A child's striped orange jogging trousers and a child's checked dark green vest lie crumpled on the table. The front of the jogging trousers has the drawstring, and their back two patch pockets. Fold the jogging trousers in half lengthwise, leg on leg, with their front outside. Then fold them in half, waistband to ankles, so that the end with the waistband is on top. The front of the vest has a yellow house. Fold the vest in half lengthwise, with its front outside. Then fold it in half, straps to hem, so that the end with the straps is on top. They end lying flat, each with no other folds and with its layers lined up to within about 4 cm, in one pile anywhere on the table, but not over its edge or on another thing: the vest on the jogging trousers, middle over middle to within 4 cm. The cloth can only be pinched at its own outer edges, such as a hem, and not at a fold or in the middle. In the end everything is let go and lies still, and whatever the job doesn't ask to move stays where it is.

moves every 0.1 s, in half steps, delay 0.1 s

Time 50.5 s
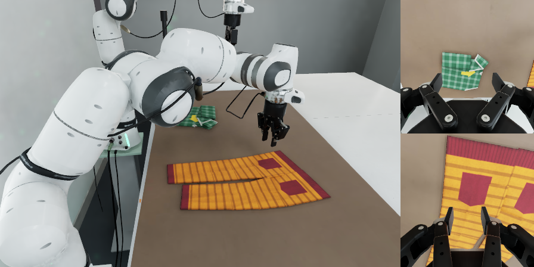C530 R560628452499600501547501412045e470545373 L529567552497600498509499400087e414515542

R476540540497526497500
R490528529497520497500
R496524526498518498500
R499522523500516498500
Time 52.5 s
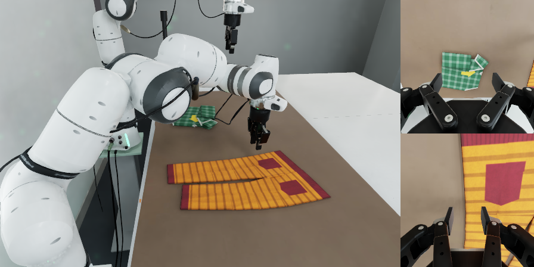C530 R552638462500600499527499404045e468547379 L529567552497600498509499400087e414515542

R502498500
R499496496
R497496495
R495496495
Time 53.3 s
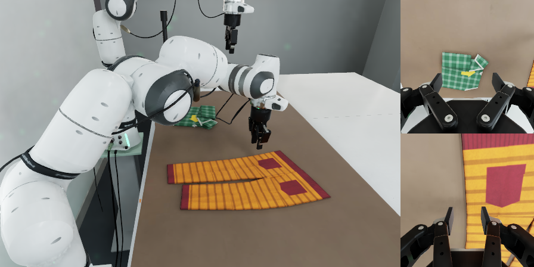C530 R552638463500600499526499404045e468548380 L529567552497600498509499400087e414515542

R494516499500498500500
R490532500500496500500
R490534500
R490540502502494498500
R493540506503492497500
R495538505503492497500
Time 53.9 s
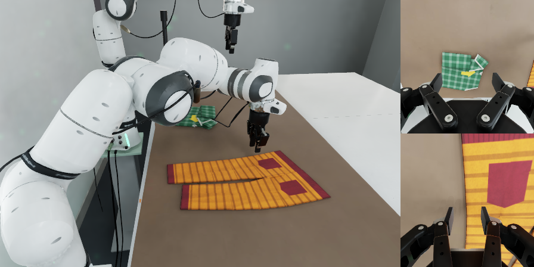C530 R551642462498600498527499404045e468549380 L529567552497600498509499400087e414515542

R495532503503492497500
R497526505503492495500
R497524505503492495500
R497522505501492496500
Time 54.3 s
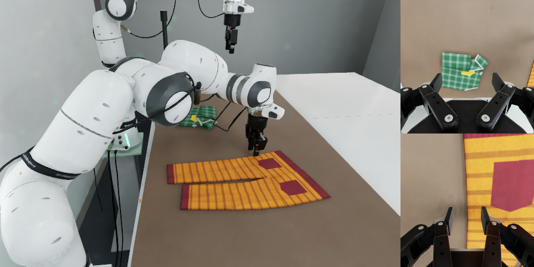C530 R550646462498600499528499404045e469549381 L529567552497600498509499400087e414515542

R498524502501492496500
R498524502501492496500
R502520502503492495460
R504514501503492495460
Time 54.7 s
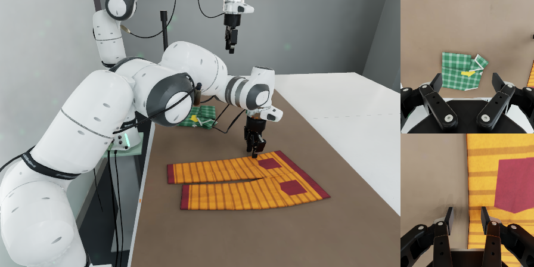C530 R549649463498600499528499404044e469550381 L529567552497600498509499400087e414515542

R504510501501492496460
R502510502501492496472
R504514499501492496488
R506512499501494496488
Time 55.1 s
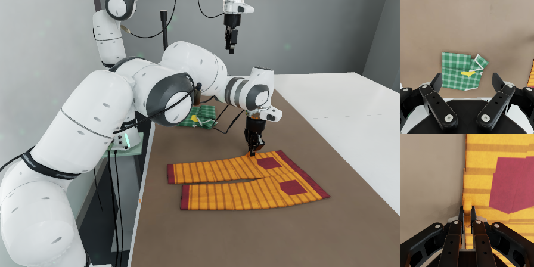C530 R549649463498600499529499404012e469549381 L529567552497600498509499400087e414515542

R503512497501494496488
R503510497
R501510496
R498510492
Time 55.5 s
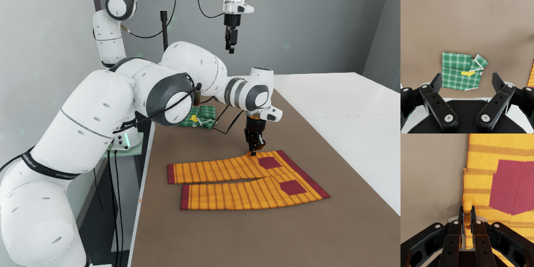C530 R550649464500600500531500405012e469549381 L529567552497600498509499400087e414515542

R496510491
R494510491
R494510491
R494510491
R494510491
R494510491
R494510491
R494510491
R494510491
R494510491
R494510491
R494510491
R494510491
R494510491
R498488482500500502490
R500466473503500503490
R505430458505500505490
R510394446508502506490
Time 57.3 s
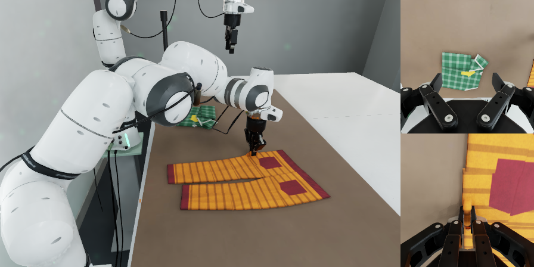C530 R550648463501600500532500405012e468548380 L529567552497600498509499400087e414515542

R510364436512502506490
R505350431512502509490
R501354422515502511490
R499364416519500512490
